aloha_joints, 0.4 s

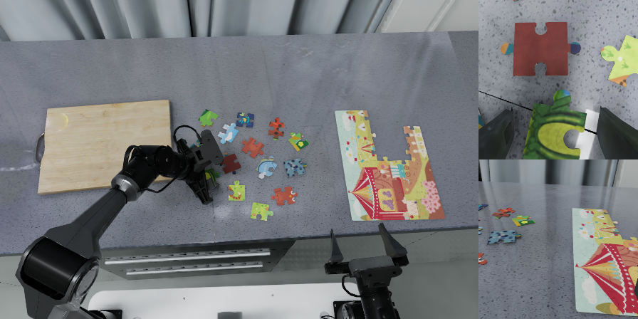R joints 3 0 1 2 11 -3, 171 -285 76, 99 5 -14, 6 -99 8, 104. L joints -27 101 -72 -27 45 53, 341 43 17, 20 -45 -87, -92 -39 -1, 61. Camera -1 4 859, 41 -4 -91, -3 -100 3
[-0.463, 1.767, -1.260, -0.463, 0.780, 0.918, 0.59, 0.055, 0.008, 0.020, 0.031, 0.195, -0.047, 1.00]

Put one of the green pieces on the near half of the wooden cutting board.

[-0.470, 1.762, -1.257, -0.495, 0.805, 0.933, 0.55, 0.055, 0.008, 0.020, 0.031, 0.195, -0.047, 1.00]
